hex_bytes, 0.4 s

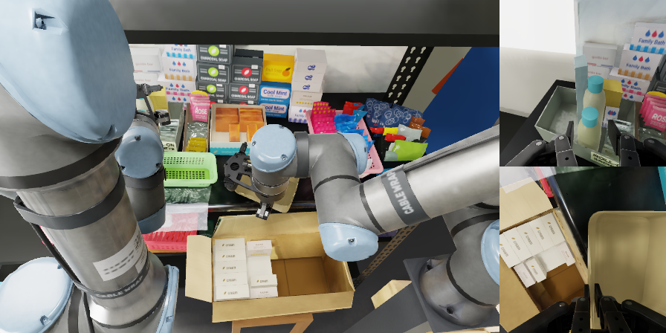R 87 679 431, 9 96 26, 32 -28 91, 10. L -244 552 587, -29 50 82, 94 0 33, 47. Camera 725, 4 78 62, 100 -6 0

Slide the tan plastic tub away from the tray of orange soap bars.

7F07D47FE8098666D7FFF800800800800800800789
